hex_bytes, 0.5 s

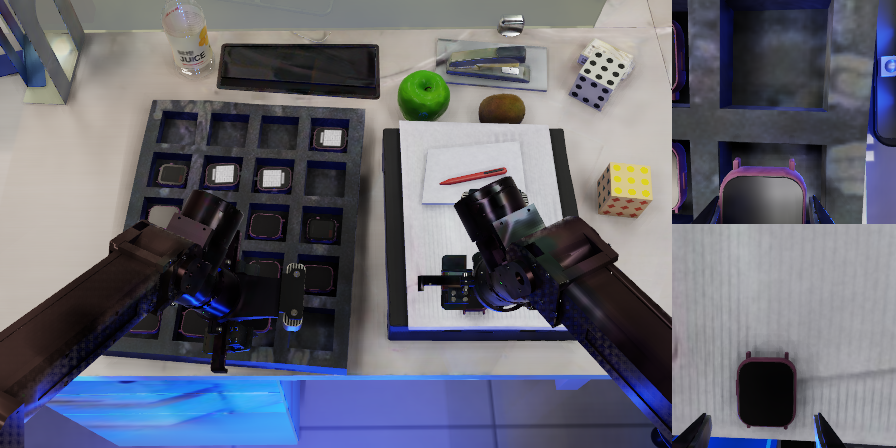R 168 783 304, -5 95 29, 100 5 1, 49. L -112 854 293, 32 95 6, -7 9 -99, 38. Camera 914, 0 90 45, 100 1 0

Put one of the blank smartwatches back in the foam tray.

7FB8028028008008007158057FF802807805803AE9
